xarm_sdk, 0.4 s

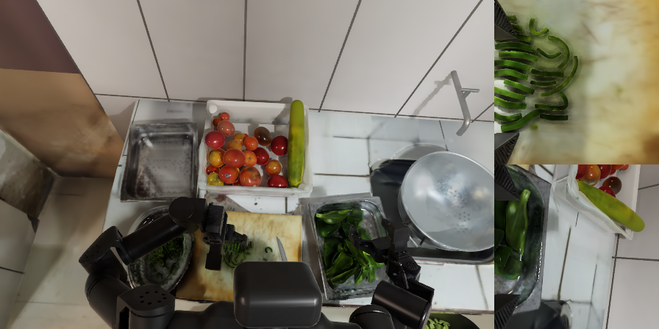R 381 -336 150, 80 21 -56, 26 -97 2, 103. L 304 115 5, -1 -13 -99, 4 99 -13, 103. Camera 4 47 1186, 48 2 -88, 7 -100 2
right.set_servo_cartesian([381.0, -335.9, 150.0, 178.3, -56.0, 16.4])
right.set_gripper_position(850)
left.set_servo_cartesian([304.3, 114.9, 5.3, -172.4, -0.2, 177.7])
left.set_gripper_position(850)

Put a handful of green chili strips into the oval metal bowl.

left.set_servo_cartesian([303.4, 92.0, 6.2, -172.1, 0.0, 177.5])
